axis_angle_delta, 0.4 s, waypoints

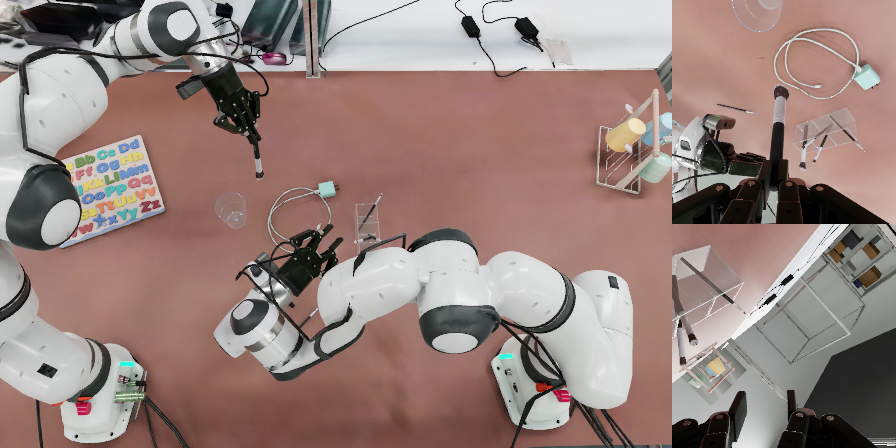R 282 -38 209, 74 -67 -2, 51 55 66, 39. L 469 140 347, -46 -39 -80, 80 -58 -17, 11. Camera -167 -20 1220, 43 -2 -90, -3 -100 1

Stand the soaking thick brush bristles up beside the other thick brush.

right position: 0.0 3.3 3.0; rotation: 0.62 -0.77 0.15 23.2; gripper: 4.0
left position: 2.6 -3.3 0.0; rotation: -0.60 0.78 0.18 20.2; gripper: 0.0
